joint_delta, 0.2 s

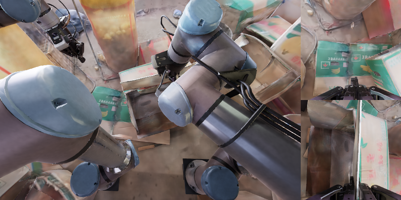R joints -45 -73 -112 -71 85 115, 416 -61 497, 24 10 -97, 91 32 26, 5. L joints -59 -100 -84 -99 82 215, 519 365 474, -12 -23 -97, -3 -97 23, 0. Camera 82 0 945, 42 3 -91, 3 -100 -1

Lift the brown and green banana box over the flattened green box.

R494546476514501452495 L500500500500500500499
